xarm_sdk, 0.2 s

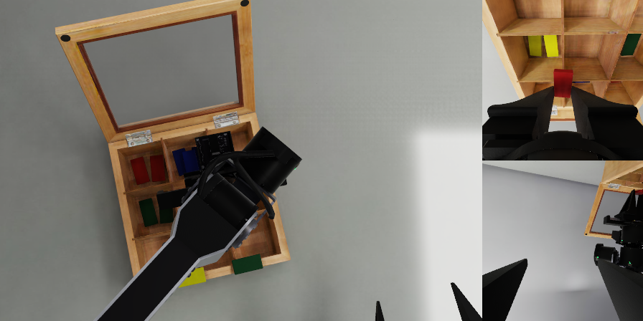R 234 -236 223, 98 22 -5, -22 97 -12, 88. L 406 -2 105, 34 6 -94, -18 98 0, 21. Camera 297 -3 869, 17 -4 -98, -2 -100 4
right.set_servo_cartesian([234.5, -236.3, 222.9, -111.1, 82.3, -98.4])
right.set_gripper_position(850)
left.set_servo_cartesian([405.9, -1.7, 105.0, 180.0, 19.9, -169.5])
left.set_gripper_position(203)

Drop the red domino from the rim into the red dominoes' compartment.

left.set_servo_cartesian([423.1, 61.4, 103.2, 179.7, 18.5, -168.6])
left.set_gripper_position(136)
